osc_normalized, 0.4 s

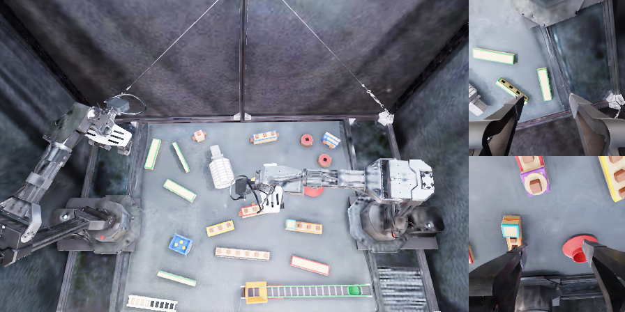R 71 -105 126, 2 -23 -97, 100 -1 2, 59. L 192 399 238, 1 -1 -100, 33 94 0, 59. Camera -188 18 1056, 40 2 -92, 0 -100 -2

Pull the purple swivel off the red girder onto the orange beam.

[-0.074, 0.154, -0.073, -0.034, 0.010, 0.170, -1.00, 0.000, 0.000, 0.000, 0.000, 0.000, 0.000, -0.99]
